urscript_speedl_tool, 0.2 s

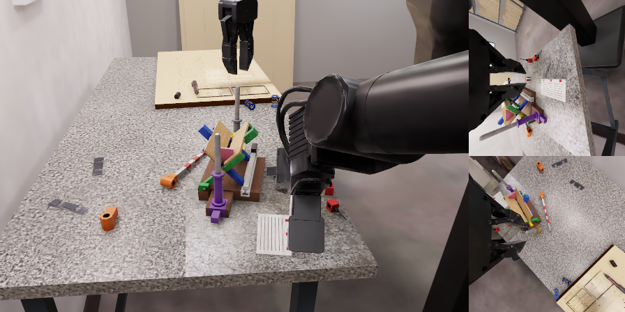R 10 267 934, 1 100 -2, 64 1 77, 39. L 113 397 600, 7 71 71, -100 0 9, 25. Camera 499, 0 48 88, 100 0 0

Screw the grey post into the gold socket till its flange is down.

speedl(in_tool([-0.001, -0.003, 0.027, 0.01, 0.05, -0.06]), a=5) # right
rq_move(157) # right
speedl(in_tool([0.000, 0.000, 0.000, 0.00, 0.00, 0.00]), a=5) # left
rq_move(191) # left
